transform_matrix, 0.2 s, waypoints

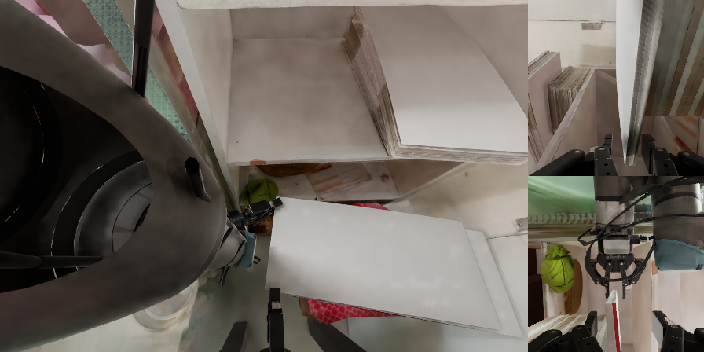R 304 79 -117, 100 -4 0, 0 0 100, 60. L 523 53 -128, 38 -93 -1, -1 0 -100, 35. Camera 346 110 410, 46 -4 -89, -5 -100 2
right matrix: 0.038 -0.002 0.999 0.304 0.999 -0.001 -0.038 0.079 0.001 1.000 0.002 -0.117; gripper: 0.060
left matrix: -0.925 -0.010 0.379 0.523 -0.379 0.003 -0.925 0.053 0.008 -1.000 -0.006 -0.128; gripper: 0.035

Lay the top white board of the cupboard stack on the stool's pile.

right matrix: 0.048 -0.002 0.999 0.290 0.999 -0.001 -0.048 0.065 0.001 1.000 0.002 -0.059; gripper: 0.088
left matrix: -0.925 -0.007 0.381 0.509 -0.381 0.002 -0.925 0.097 0.006 -1.000 -0.005 -0.116; gripper: 0.034
